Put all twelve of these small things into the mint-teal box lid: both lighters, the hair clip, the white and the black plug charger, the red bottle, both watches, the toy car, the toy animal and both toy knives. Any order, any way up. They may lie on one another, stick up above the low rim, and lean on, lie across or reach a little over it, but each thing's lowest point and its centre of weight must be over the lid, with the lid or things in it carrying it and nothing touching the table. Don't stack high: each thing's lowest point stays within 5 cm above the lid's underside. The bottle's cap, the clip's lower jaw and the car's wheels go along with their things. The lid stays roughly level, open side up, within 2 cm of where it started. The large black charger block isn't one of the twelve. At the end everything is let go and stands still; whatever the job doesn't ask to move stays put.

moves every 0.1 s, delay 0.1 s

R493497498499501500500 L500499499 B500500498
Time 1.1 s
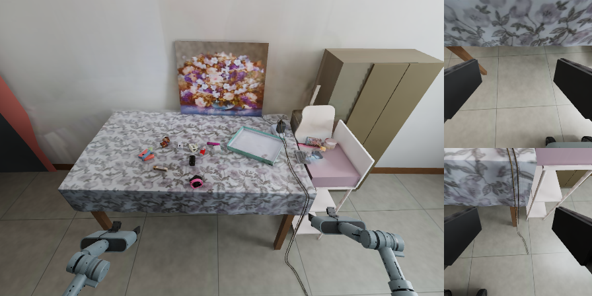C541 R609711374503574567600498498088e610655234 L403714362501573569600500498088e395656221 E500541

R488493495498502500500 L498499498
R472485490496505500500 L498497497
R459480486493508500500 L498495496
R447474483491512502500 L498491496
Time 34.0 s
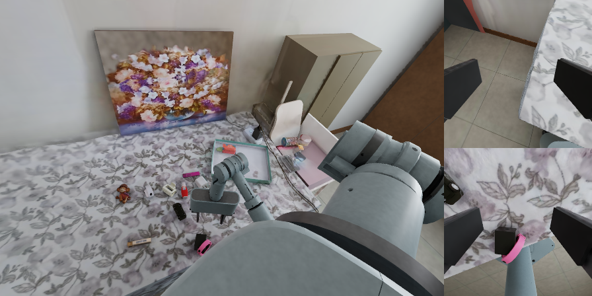C547 R514694334501600500600499496083e575647281 L344686243449573546568500573088e441648144 E452552

R493504464499507500500
R495504477
R498503491e506499499
R500501497e506501503
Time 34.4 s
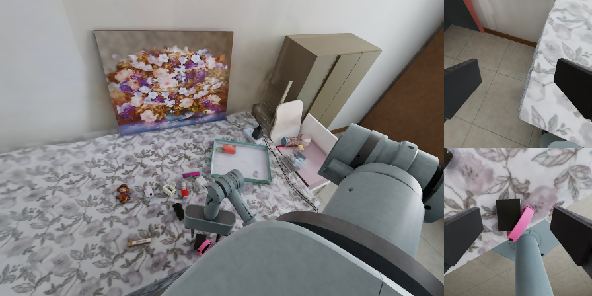C547 R511696321501600499599499487083e575644269 L344686243449573546568500573088e441648144 E452552

hold
hold
hold
R500505500
R500509501500499500500
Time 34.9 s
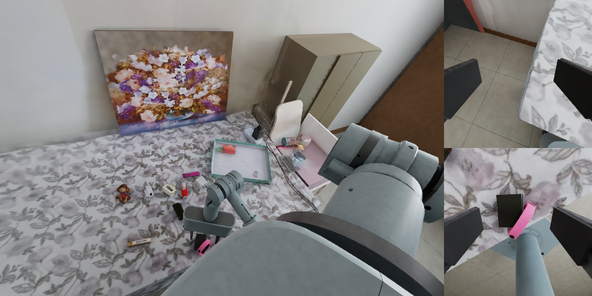C547 R511696320500600499599500487083e576644270 L344686243449573546568500573088e441648144 E452552

R500511501500497500500
R500511501500497500500
R501512500
R501512500e509501504
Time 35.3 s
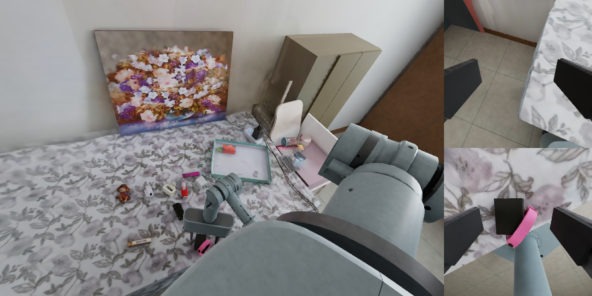C547 R511701321500600499599500489083e578644270 L344686243449573546568500573088e441648144 E452552

R501512499e508501505
R501512500
R501511500
R501511500
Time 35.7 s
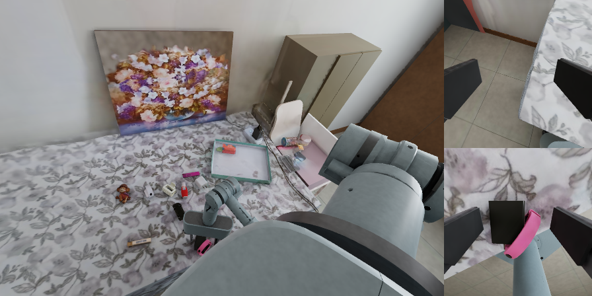C547 R511706321500600499600500490083e580644271 L344686243449573546568500573088e441648144 E452552

R500511500
R500510499
R501505499500499500460
R501502500500499500460
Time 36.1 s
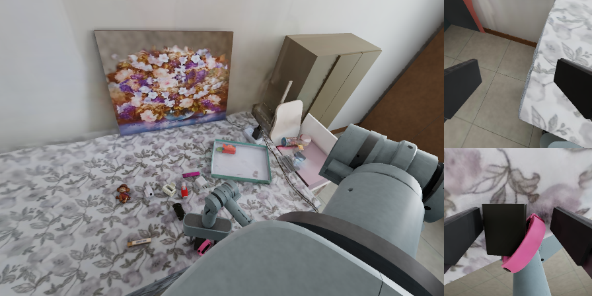C547 R511710321501600499600499490075e581644271 L344686243449573546568500573088e441648144 E452552

R500501500500500500460
R500500500500500500460
R500499500500500500460
R500500500500500500460
